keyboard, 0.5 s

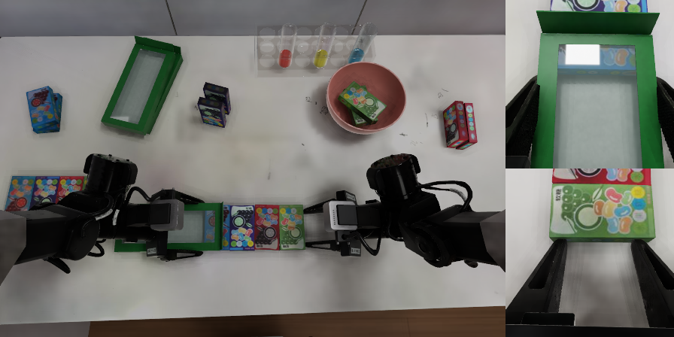R 106 608 81, -79 62 -1, -1 0 100, 52. L -103 608 83, 79 61 1, 1 0 -100, 86. Camera 622, 0 95 31, 100 0 0

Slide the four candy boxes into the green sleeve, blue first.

R> a14 w1 x1 L> x2
